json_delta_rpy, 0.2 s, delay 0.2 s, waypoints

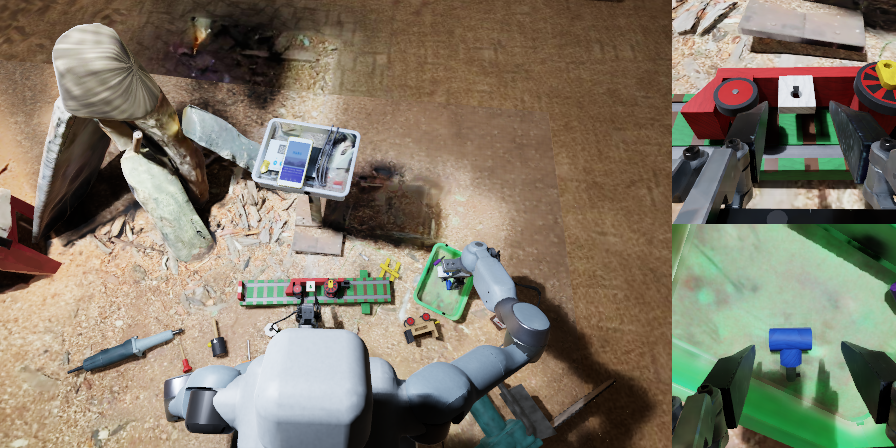R 440 -470 72, 0 2 -100, 100 10 1, 59. L 344 78 141, 85 5 -52, 5 -100 0, 41. Camera 25 -30 1568, 40 1 -92, 3 -100 0

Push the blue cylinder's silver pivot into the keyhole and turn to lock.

{"right": {"position": {"x": -0.9, "y": -14.1, "z": -8.5}, "rotation": {"roll": -1.1, "pitch": 0.6, "yaw": 0.3}, "grip": 0.59}, "left": {"position": {"x": 0.6, "y": -0.1, "z": 0.4}, "rotation": {"roll": 0.0, "pitch": 0.1, "yaw": 0.1}, "grip": 0.41}}
